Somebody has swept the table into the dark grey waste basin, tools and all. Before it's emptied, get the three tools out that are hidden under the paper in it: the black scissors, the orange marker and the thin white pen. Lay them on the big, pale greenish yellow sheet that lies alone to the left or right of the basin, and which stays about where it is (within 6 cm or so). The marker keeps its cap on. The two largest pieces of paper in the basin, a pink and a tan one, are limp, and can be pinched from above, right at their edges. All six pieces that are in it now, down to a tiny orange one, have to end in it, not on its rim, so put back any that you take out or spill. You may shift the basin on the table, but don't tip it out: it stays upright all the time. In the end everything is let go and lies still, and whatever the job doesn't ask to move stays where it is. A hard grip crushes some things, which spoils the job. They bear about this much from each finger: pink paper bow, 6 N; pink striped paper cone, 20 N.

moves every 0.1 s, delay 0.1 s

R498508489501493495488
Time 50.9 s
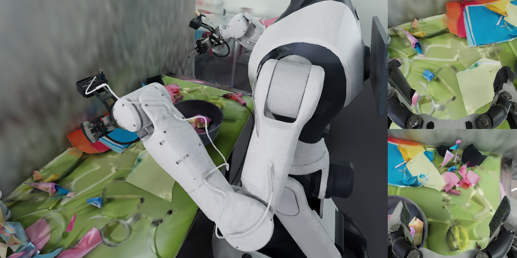C540 R500615527419554524528499596121e613618526 L436610393442561554567499574120e527618320

R496516479502487491488
R495519476502485489481
R495519476502485489487e491483515
R495518476502485490481e490480516
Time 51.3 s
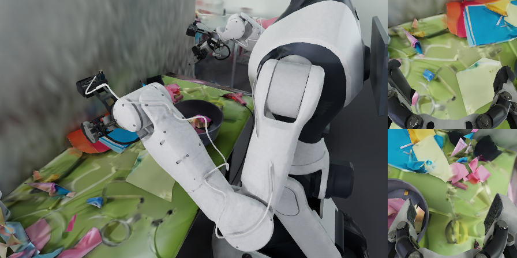C540 R499622517425565509507495600099e609616528 L436610393442561554567499574120e527618320

R495518478503484490487
R494518476502484489481
R494518475501485489487e478489507
R494517474501485490481e478486508
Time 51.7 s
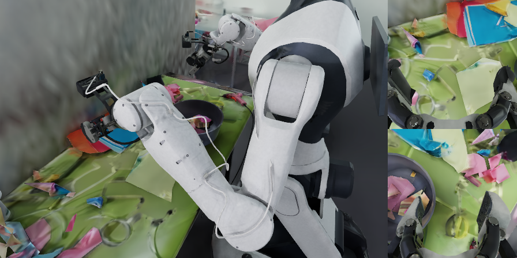C540 R497629509434575496486492599080e603612531 L436610393442561554567499574120e527618320

R495517478503484490487
R495518476503484489481
R494518475502484489487
R494518475501484489481e471487502
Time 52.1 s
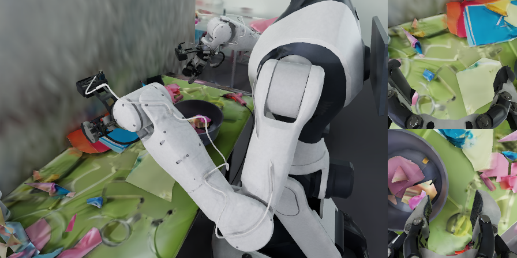C540 R496636500448584485462493592057e593609532 L436610393442561554567499574120e527618320

R495519476501485489487e472483503
R494519480503485490481
R495519478503484490487
R495522476502486490488e470490493
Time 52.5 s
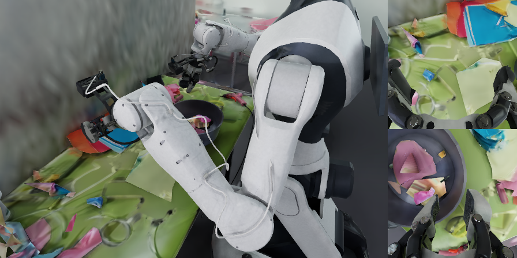C540 R493644490466591477442499581035e582606531 L436610393442561554567499574120e527618320

R495522477501488491494e473487494
R496519482502490493500
R497510489501495497500
R498509491501496497500
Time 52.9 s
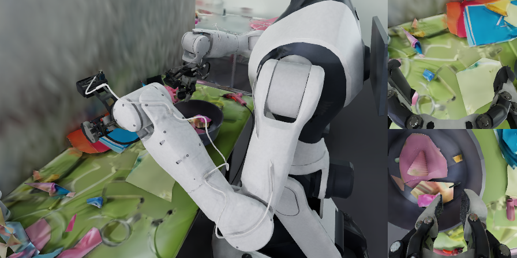C540 R492652482480595475430505571026e572603528 L436610393442561554567499574120e527618320

R498510492501495497500e487485501
R498511490501495496500e486480502
R498508496502496497500
R498506496501496498500
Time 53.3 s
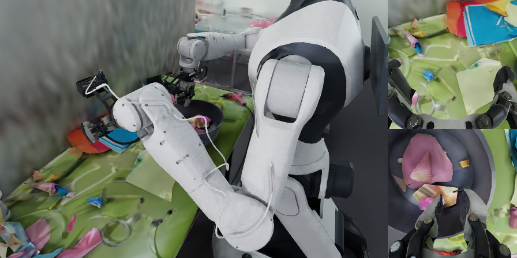C540 R491656479487596475426507567026e568599527 L436610393442561554567499574120e527618320

R499505495500497498500
R499505495500498498500e492484502
R499505495500497498500e491480503
R498504499502497499500
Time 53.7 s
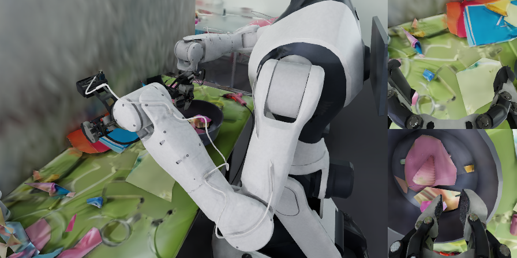C540 R491658476490596474424510564026e565597526 L436610393442561554567499574120e527618320

R499503499
R500502498e497491501
Re498491502
R499500502
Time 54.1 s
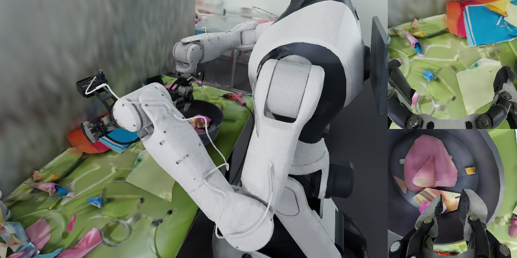C540 R490659476492596475422510562026e563593526 L436610393442561554567499574120e527618320

hold
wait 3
R502515500500503500500
R503529500500506500500
R506532501500506499500
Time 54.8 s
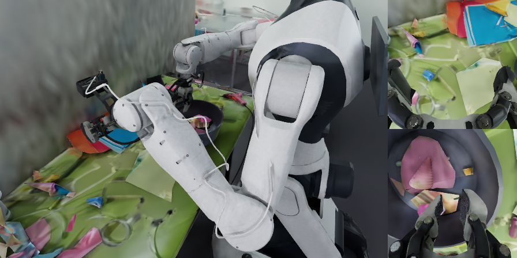C540 R490664476490596475425509565026e563594526 L436610393442561554567499574120e527618320

R505532500500506499500
R504535500500507499500e501508497
R505529499500505499500e500505498
R504521499
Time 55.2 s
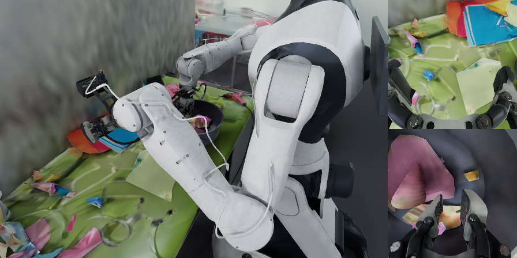C540 R492677476489596476431510572026e564598525 L436610393442561554567499574120e527618320

R501517499
R501511499500499500474
R501504499500499500474
R500501499500500500486
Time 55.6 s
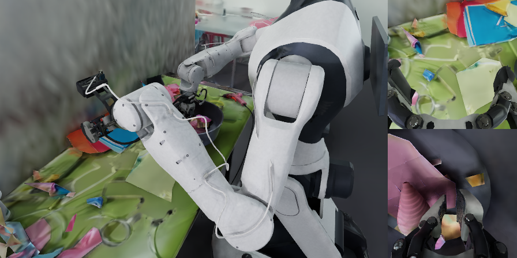C540 R492681476488596476431509572011e564599525 L436610393442561554567499574120e527618320

R500501499500500500493
R500500499500500500493
R500500499500499500493
R504482493
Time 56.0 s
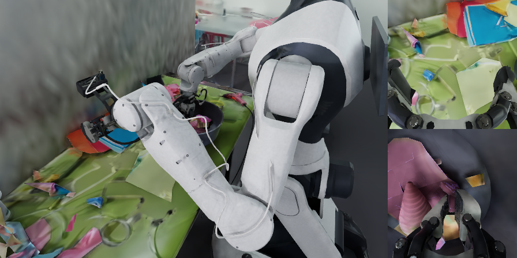C540 R492681476488596476431509572008e564599525 L436610393442561554567499574120e527618320

R508463487
R503470490
R499489497
hold
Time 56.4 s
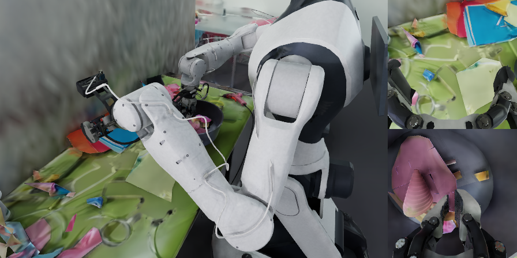C540 R494672472488596476431509571008e564596526 L436610393442561554567499574120e527618320

hold
hold
hold
hold
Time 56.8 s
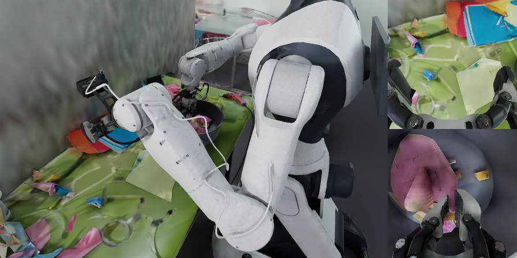C540 R494672472488596476431509571008e564596526 L436610393442561554567499574120e527618320

hold
hold
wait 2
R505488493 L505503505498505499494
R511476485 L509506511495510499494
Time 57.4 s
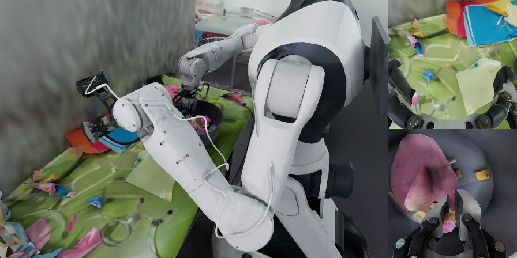C540 R495670472489597477431510572008e564596526 L437610393444562555569499572119e526617318

R512469480 L510508513494511499500e492479482
R507480488 L506505508496507499500e495477480
R507482487e496484503 L506507505495507499494
R512478484e495479503 L509509509495510499494
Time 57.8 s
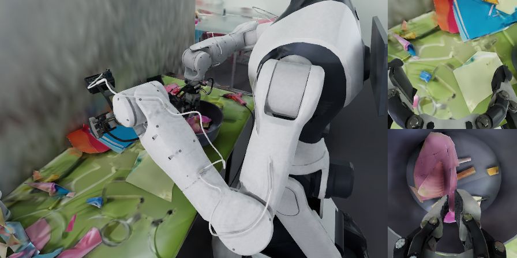C540 R499662466489596476431510572008e564593527 L440612397451565557577503563114e524612314

R514472480 L511508512494511499500e490479488
R509482487 L507505508496506499500e492478487
R508480489 L506505507495507499494
R510473488e495477502 L509508510495510499494
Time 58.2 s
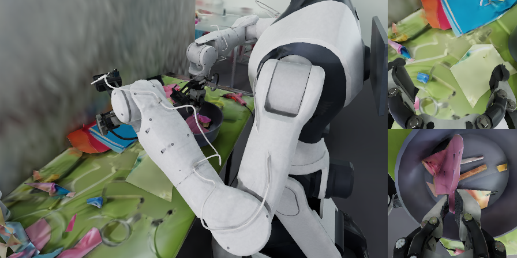C540 R503654461489596476431510572008e562587528 L444615401459570558585506553109e521605311

R511466485e494470502 L510507512494512499500
R505479492 L506505507496507499500e490482494
R504478496 L505504507496507499494e489479494
R505470498 L509507509494510499494
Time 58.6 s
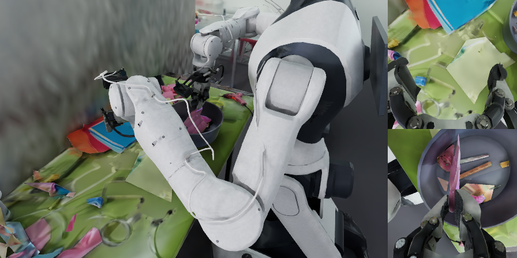C540 R508643457489597476431510572008e561577529 L448618406469575559592507540103e516600310

R504462497e500467502 L511507513494512499495
R501477499e500469502 L506504508497507500500
R500488516501502502493 L505504508497507500493e490488501
R503492530500504500493 L509507511495510499494e485487504
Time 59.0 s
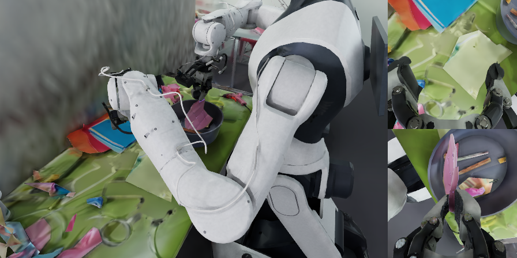C540 R509633457488596476431510572008e562570530 L451620409476578558596508528098e512597311

R504490534500505500493 L510507512493511499500
R503493535500505500493e527485515 L510506512494511499493
R504496535500504500493e528484514 L511505515495512499494
R503498538501505501493 L511506514495512498500e483492511
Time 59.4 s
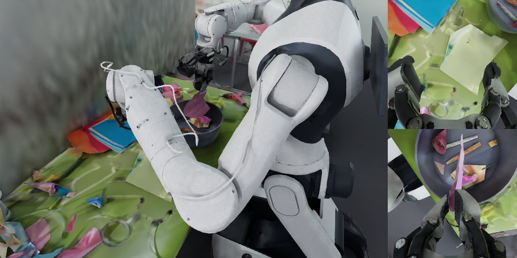C540 R511630470488596476436511576008e572567536 L456624413486584553599509512091e507595314

R502499523500503501493 L506503510497507499500e488485503
R502500523500503501493 L504504506496507500493
R503499530500503500493e522493507 L508506509495510499493
R503499538500504500493e525492507 L511507514495511499495
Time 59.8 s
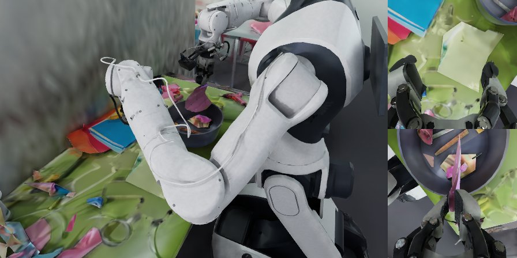C540 R512630481486596477440510579008e580565539 L460626417494587549600507498085e502592318

R500499524500503501493 L506503510497507500500e488488507
R501499524500504500493 L507503510497507499494e487484506
R502499530500504500493 L506506507494509499494
R503499538500505500493 L509507512494512499500
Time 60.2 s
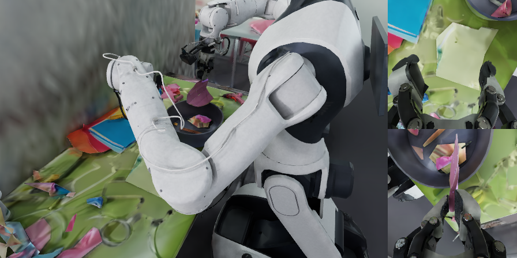C540 R514629494485596478445510583008e589563542 L464629421503590543598505483078e496590323

R502500524501503500493 L506503509497508499500
R501499524501503500493e513494501 L506503509497507499494e489487509
R503499530500503501493e516494502 L508506510495510499494e486484512
R502498539500506501493 L509507510494511500500
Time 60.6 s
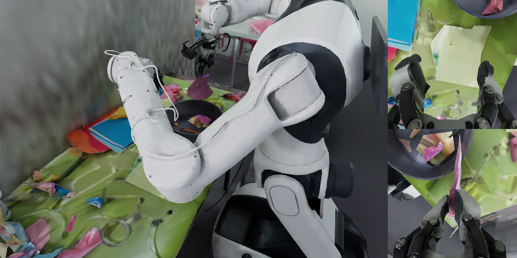C540 R515629506484596479448510585008e595563543 L468631425510593536595502470073e492589329

R501499524500504500493 L505504508496507500500
R502499524500503500493 L506503508498508499494
R503499531500503500493 L507505509498511500494e491487511
R503499539500505500493 L509506511497512500500e489484513
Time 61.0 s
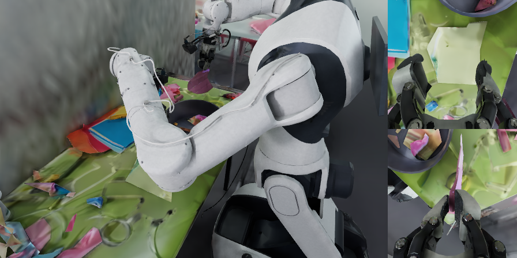C540 R516628515483596479452510587008e600563543 L470633428514594531591500459069e489587333

R502500524501503500493 L504503505497507501500
R502500524501503500493 L504503506499508501495
R503499530500504500493e508495500 L506505508500511500495
R504499539500506500493e510495500 L508506510500513500500e493488512
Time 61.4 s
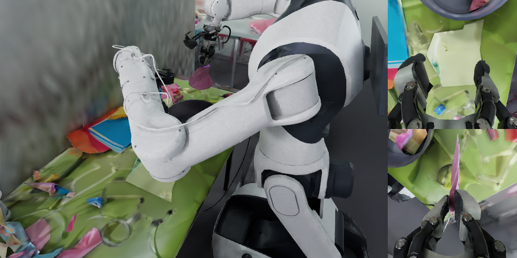C540 R518628529482596481457510590008e604564544 L473635431518595526584500445064e486583338

R502499524500503501493 L505504506500508500500e494483506
R500500509 L504505506499511502494
L508507510499517502494
L512509514499519501491
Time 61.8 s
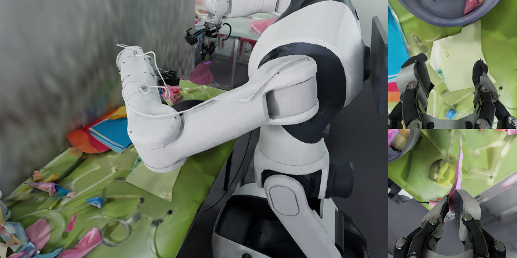C540 R518628534481596481460510591008e606563543 L476637434521595524575500434060e484577342

L507508508497521503494e497382552
Re499491499 L503510503496524504491e505399561
Re499490499 L499511500495526505494e510421562
L499510500495527505491e512444559
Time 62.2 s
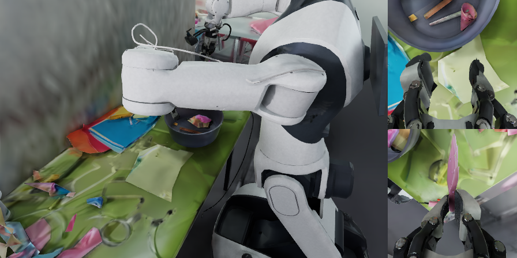C540 R518628535481596481460510591008e606562543 L483640441526594521557502418050e481554355

L501510502495526504494e511467552
L504510506496524503491e507488542
L507511510498520503494
L510511512499519502491
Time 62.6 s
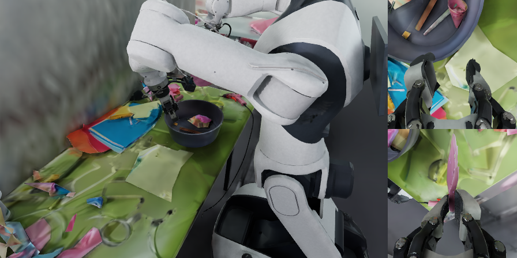C540 R518628535481596481460510591008e606561543 L485644443527596507525500403041e484542373

Re499491498 L512511513499520500494
Re499490498 L512512514500520500492e511498536
L512513514500519500494e515495540
L510515513498520502494
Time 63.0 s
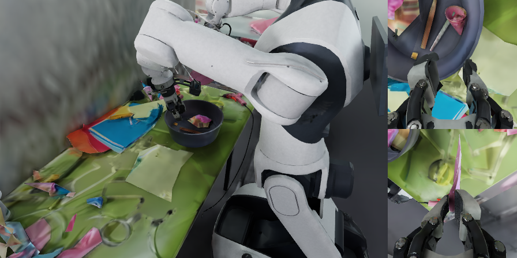C540 R518628535481596481459510591008e606559543 L490649448527596499497500400032e487544385

L511518517499519501500
L514519517500518499500
L512518513499515499500e515510530
Re499491498 L509514510499512500500e514507525
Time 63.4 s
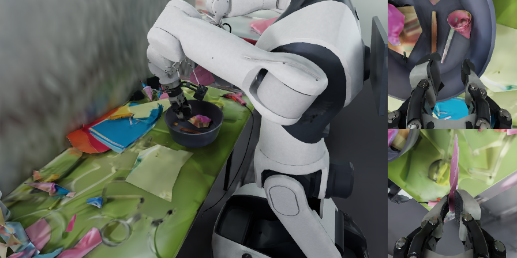C540 R518628535481596481460510591008e606558543 L495656454526596491468500405028e492547399

Re499491498 L504508505500506501500
L503507504500505500495
L504508505500506500495
L505508506500506500500
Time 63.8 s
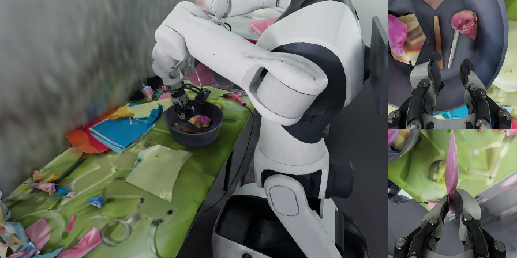C540 R518628535481596481459510591008e605556542 L497660456524596488459499409024e495550405

L504506504500505500500
L503505503499505500500
Re498492498 L503505503499504500500
Re498491498 L503506504500504500500
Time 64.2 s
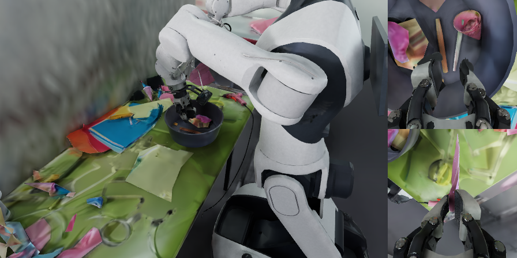C540 R518628535481596481459510591008e605556542 L498661458524596486453499412024e497552408

L503505503500504500500
L502504502e498508499
L501502501e496507498
L502501501
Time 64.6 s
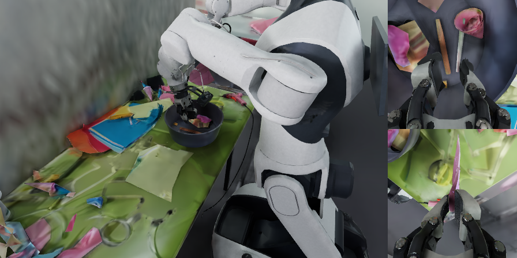C540 R518628535481596481459510591008e605554542 L499663459523596485449499414024e497554409

hold
hold
hold
hold
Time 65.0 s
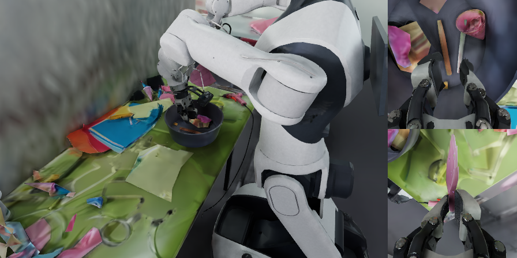C540 R518628535481596481460510591008e605554542 L499663459523596485450499414024e497555408

hold
hold
hold
hold
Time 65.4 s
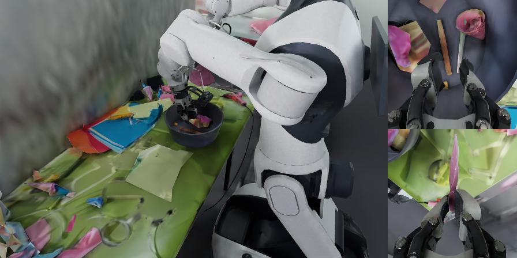C540 R518628535481596481459510591008e605554542 L499663459523596485450499414024e497555408

hold
hold
hold
hold
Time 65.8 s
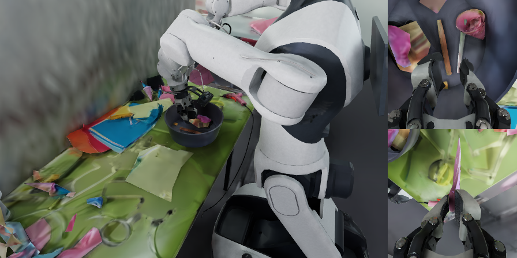C540 R518628535481596481459510591008e605554542 L499663459523596485450499414024e497555408

hold
hold
hold
hold
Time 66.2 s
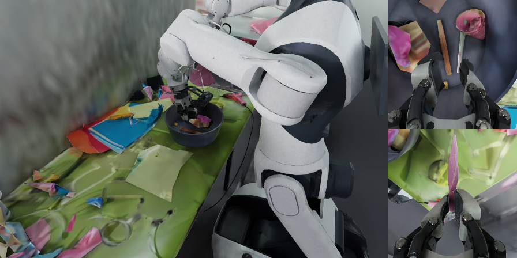C540 R518628535481596481459510591008e605554542 L499663459523596485450499414024e497555408

hold
hold
hold
hold
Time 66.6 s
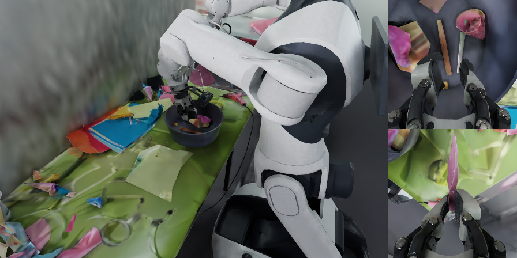C540 R518628535481596481459510591008e605554542 L499663459523596485450499414024e497555408

hold
hold
hold
hold
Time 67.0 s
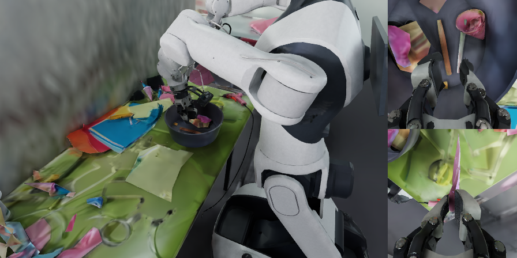C540 R518628535481596481459510591008e605554542 L499663459523596485450499414024e497555408

hold
hold
hold
hold
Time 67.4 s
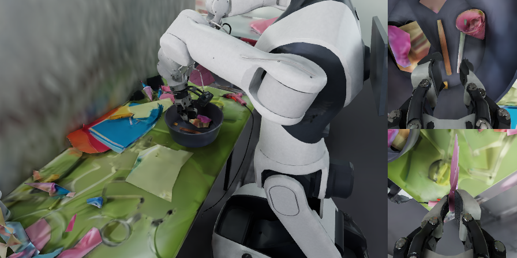C540 R518628535481596481459510591008e605554542 L499663459523596485450499414024e497555408

hold
hold
hold
hold
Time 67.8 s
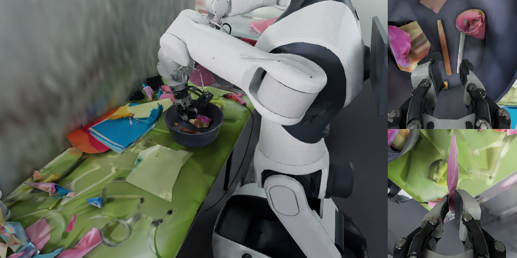C540 R518628535481596481459510591008e605554542 L499663459523596485450499414024e497555408

hold
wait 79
L502514504501495502500
L504528509502490503500
L507523505501492501500
